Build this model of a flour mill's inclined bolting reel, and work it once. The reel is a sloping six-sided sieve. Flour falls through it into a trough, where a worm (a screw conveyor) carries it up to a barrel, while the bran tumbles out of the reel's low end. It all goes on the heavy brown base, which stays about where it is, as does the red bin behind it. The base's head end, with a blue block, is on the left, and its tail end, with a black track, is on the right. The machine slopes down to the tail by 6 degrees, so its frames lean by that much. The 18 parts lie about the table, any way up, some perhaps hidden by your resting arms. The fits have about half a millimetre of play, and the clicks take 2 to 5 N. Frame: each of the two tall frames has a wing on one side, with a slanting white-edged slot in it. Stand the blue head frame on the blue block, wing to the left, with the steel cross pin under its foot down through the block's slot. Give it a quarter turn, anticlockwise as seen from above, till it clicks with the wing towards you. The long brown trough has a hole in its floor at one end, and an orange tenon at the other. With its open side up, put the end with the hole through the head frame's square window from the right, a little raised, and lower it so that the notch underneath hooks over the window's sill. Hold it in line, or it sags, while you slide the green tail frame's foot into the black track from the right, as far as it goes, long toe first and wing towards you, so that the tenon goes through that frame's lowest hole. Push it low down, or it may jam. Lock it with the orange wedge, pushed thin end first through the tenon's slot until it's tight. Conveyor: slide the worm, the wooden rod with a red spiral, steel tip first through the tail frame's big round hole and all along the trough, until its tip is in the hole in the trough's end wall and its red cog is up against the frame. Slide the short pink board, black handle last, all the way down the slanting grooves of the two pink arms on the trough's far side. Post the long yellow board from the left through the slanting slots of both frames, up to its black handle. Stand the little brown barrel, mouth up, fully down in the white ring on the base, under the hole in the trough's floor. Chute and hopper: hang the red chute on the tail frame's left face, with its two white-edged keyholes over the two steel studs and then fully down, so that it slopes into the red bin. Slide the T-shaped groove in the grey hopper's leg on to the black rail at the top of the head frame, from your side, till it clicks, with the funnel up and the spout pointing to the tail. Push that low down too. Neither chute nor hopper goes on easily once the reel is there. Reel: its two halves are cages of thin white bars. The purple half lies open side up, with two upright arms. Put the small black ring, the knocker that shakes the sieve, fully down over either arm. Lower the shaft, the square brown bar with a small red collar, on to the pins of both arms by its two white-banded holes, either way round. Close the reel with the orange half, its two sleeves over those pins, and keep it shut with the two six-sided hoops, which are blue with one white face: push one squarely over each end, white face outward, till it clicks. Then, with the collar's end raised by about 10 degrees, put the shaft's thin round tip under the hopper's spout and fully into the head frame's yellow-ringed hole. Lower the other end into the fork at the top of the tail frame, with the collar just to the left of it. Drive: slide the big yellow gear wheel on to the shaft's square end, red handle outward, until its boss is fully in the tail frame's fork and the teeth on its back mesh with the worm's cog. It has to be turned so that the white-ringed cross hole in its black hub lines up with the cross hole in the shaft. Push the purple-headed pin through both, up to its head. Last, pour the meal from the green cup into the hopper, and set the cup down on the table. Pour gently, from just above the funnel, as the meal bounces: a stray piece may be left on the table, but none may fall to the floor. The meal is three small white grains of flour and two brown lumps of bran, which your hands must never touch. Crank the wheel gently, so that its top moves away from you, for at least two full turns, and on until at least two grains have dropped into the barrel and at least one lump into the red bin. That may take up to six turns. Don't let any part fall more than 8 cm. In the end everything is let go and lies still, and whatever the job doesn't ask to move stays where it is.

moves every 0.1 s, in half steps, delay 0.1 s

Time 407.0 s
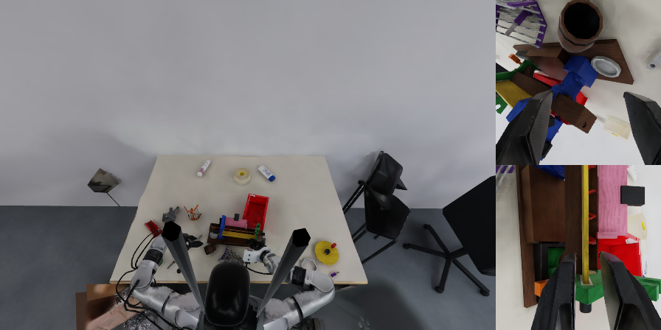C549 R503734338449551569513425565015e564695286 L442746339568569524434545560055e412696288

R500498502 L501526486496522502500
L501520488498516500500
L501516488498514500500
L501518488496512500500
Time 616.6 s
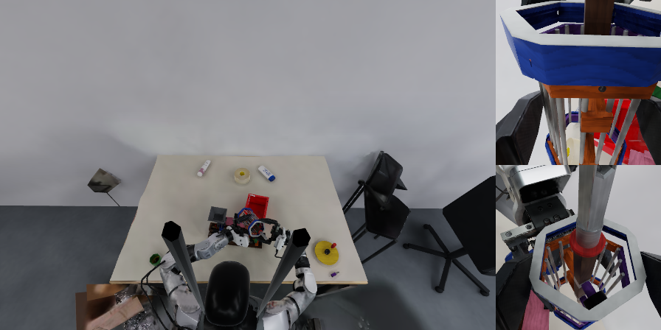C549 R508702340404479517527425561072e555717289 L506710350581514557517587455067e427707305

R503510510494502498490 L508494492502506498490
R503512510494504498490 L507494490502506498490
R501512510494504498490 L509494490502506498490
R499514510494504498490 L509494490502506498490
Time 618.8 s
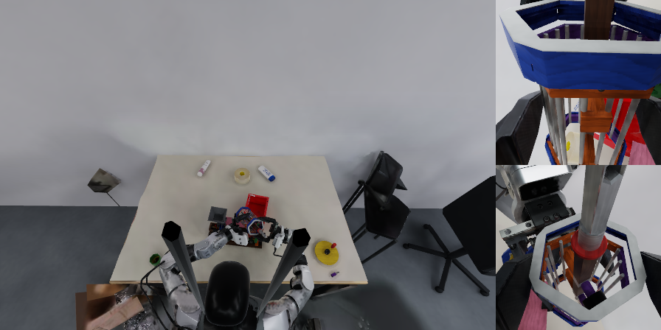C549 R507703342404478517528425560073e553718292 L505711352579516559517587454067e427707305

R506500502 L519488479502510496490
R506498502498502500490 L517488479502510496490
R504500502 L517488481502510496490
R504502504 L515490483502510496490
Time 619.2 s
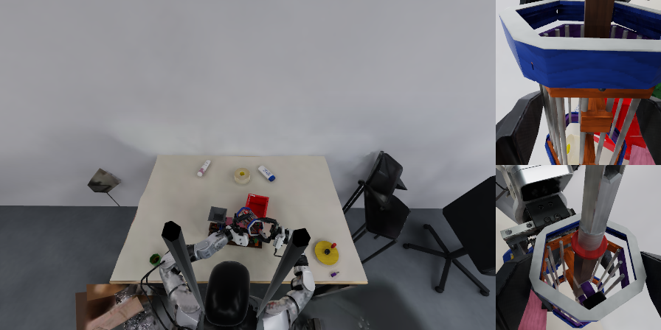C549 R507703341404479516526424559073e554718291 L505710351580515559517588455067e427707305

R502504506 L513492483502508498490
R502504506 L513492483502508498490
R502504506 L513492483502508498490
R502504506 L513492483502508498490
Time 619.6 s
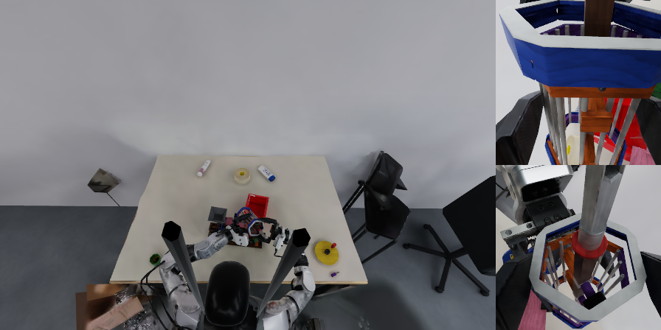C549 R507702341404479516527424559073e554717291 L505710351580514558517588455067e427707305

R502504506 L513492485502508498490
R502504506 L513492485502508498490
R504502502 L513492485502508498490
R506498498 L513492485502508498490
R508496496498502500490 L513494485500508498490
R510494493 L511496487500506498490
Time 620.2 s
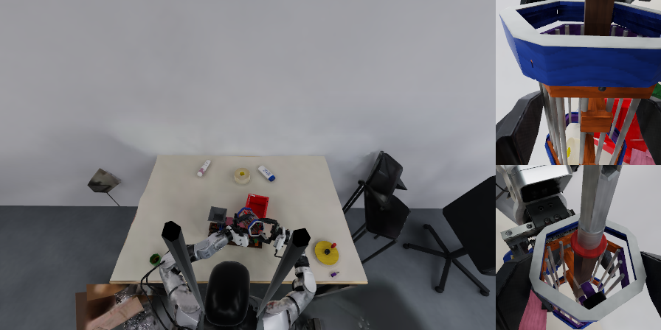C549 R508702340404479516527424559073e555717290 L506709350581514557517588455067e427707305

R510494493 L508496492
R510492491500500502490 L506496494
R508494498
R506496500
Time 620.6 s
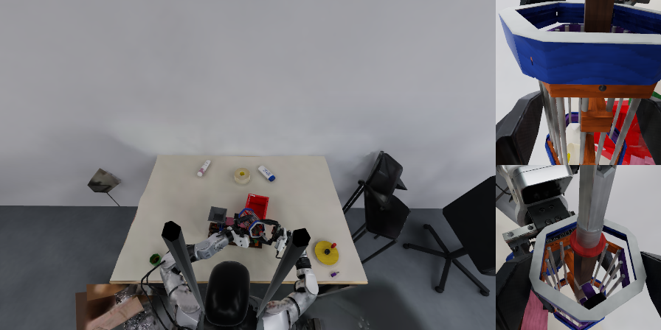C549 R509701338404479516527424559073e556717289 L507708349582513555517588455067e427707305

R504498502
R504500502
R504500502
R504500502
R504500504
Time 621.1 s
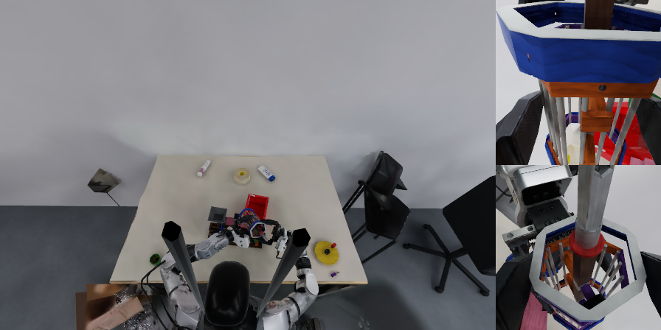C549 R509701338404479516527423559073e556717288 L508708348583513555516588455067e428707305

R502500504
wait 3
R504500498
R506498494498502500490
R508498492
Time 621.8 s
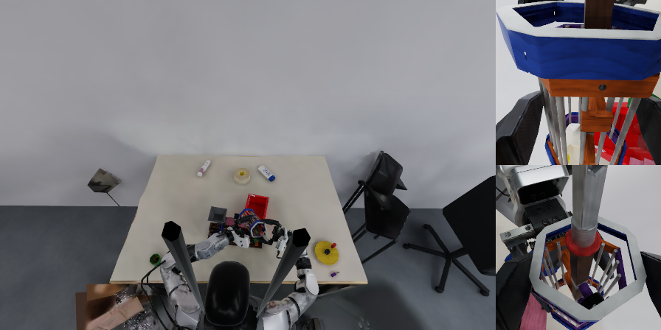C549 R510701338404478518528425559073e557717288 L508709348583513554516588454067e428707305

R503498490498500500490
R502500492498500500490 L496502504
R504502492498500500490 L496502506
R502500494 L494502506
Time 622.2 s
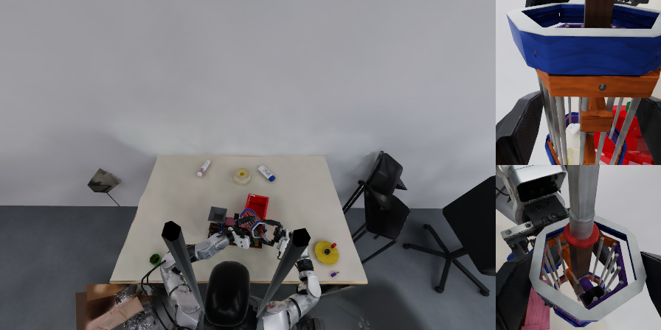C549 R511701338404479520529426561073e558716286 L508708347584512553516588455067e428707305

R500498494 L494504506
R498496494 L494504506
R498496494 L496502504
R500498496 L498502504
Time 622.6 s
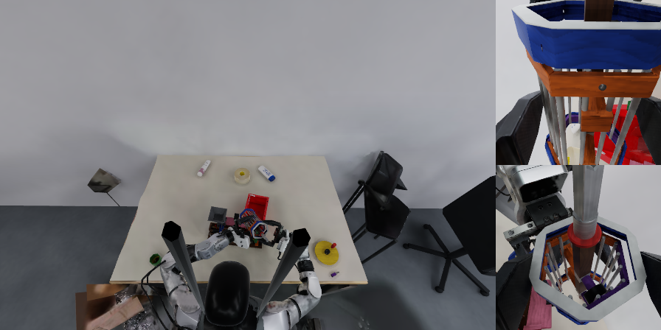C549 R511701338404479520529426561073e558716286 L508708348583512554516588455067e428707305

R500498496
R500498496
hold
hold
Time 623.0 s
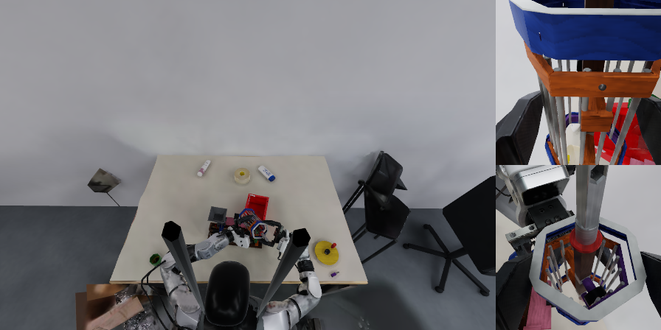C549 R511701337404479519528426561073e558716286 L508708348583513555517588455067e428707305

R498500500
R498502500
R496502502
R496504502
R494504504
R494504504
R494504504
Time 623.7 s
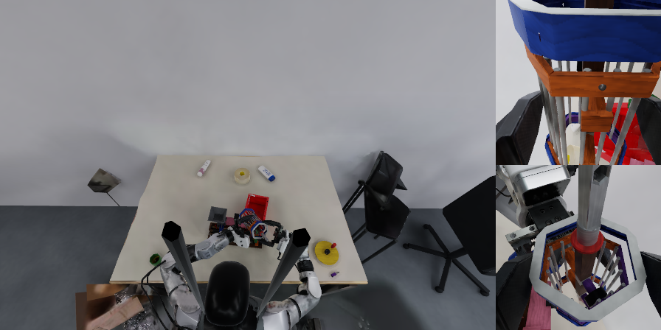C549 R511701337404478519529426561073e558716286 L508708348583513555517588455067e428707305

R496504504
R496502502
R496502502
R496502500
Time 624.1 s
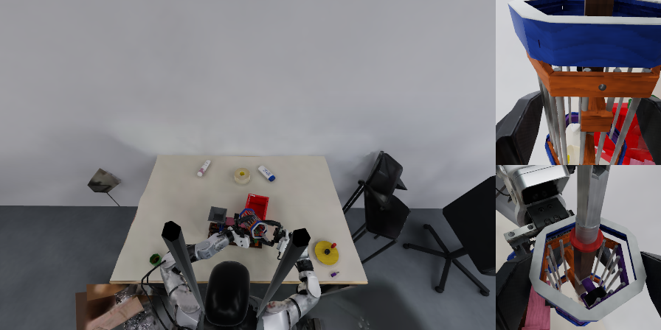C549 R511701338404478519529426560073e558717286 L508708348583513555517588455067e428707305

R496502500
hold
hold
hold
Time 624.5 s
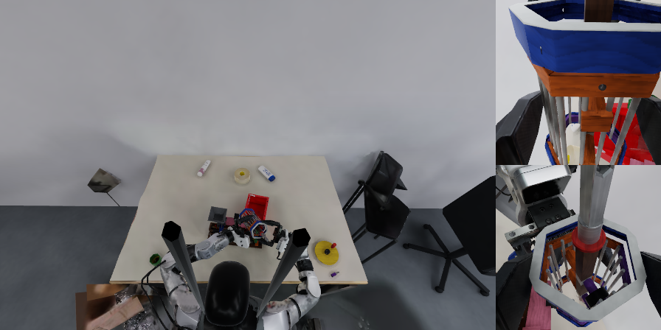C549 R510702338404479519528426561073e557717287 L508708348583513555517588455067e428707305

hold
R498502502
R498502504
R498504504
R498504504
R498506504
R498506504
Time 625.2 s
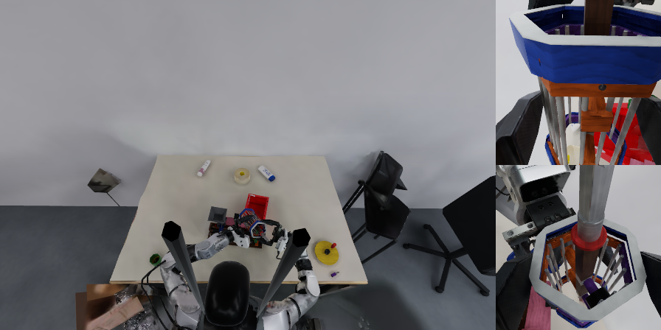C549 R510702339404478519529426561073e557717287 L508708348583513555517588455067e428707305

R498506504
R496506506
R496506506
R496508506
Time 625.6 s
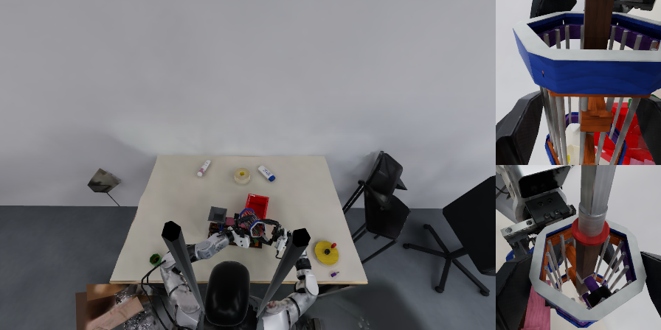C549 R509703340404478519529426561073e556717288 L508709349582513555517588455067e428707305

R496508506
R496508506
R496510506498500498490 L502498496
R496510506 L502500496
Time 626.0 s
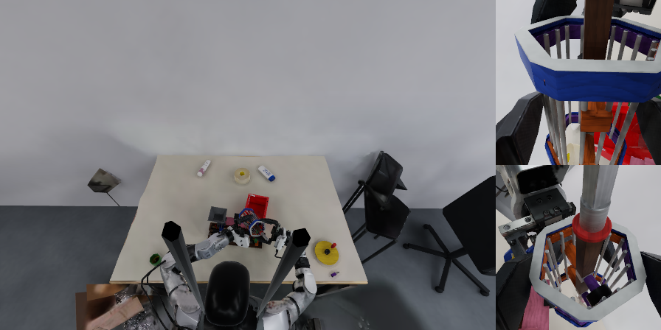C549 R509703341404478519529426560073e555718289 L508709349582513555517588455067e428707305

R496508504
R498508504
R500506502 L504498496
R500506502 L504498496
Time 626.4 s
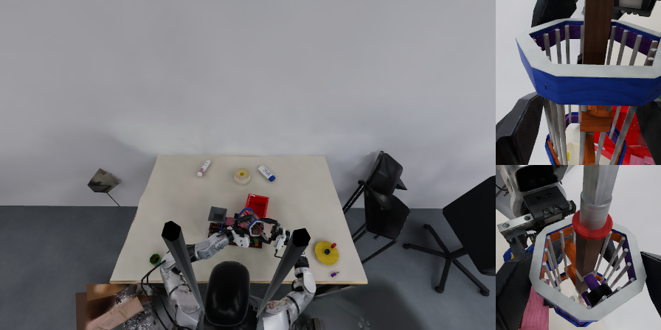C549 R508703341404478519529425560073e554718290 L507709349582513556517588455067e428707305

R500506502 L504498496
R500506502 L502498496
R500506502 L502498496
R500504502 L504498496
R500504502 L504496496
R500504502 L502496496
R500502500 L502496498
L502496498
R500500500500500500514 L502496498
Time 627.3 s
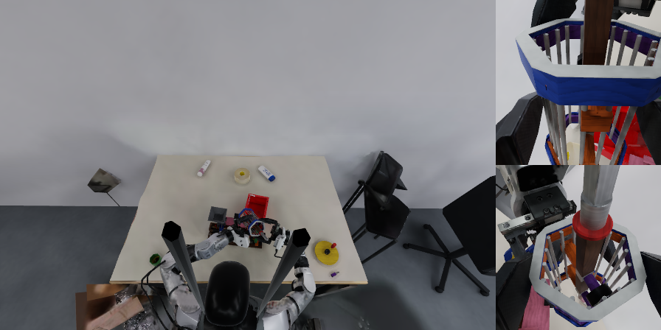C549 R508704341404478518528425560073e554718290 L507709349582513556517587454067e428707305

R500500500500500500510
R500502500500500500509
L487506517500492504490
L489506517500492502490
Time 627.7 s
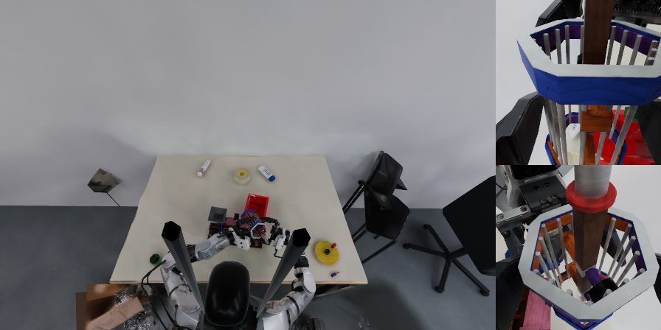C549 R508704341404479519528426561082e554718290 L509708347584512552516588454067e428707305

L491504512500494502490
L494502508
L496502502
hold
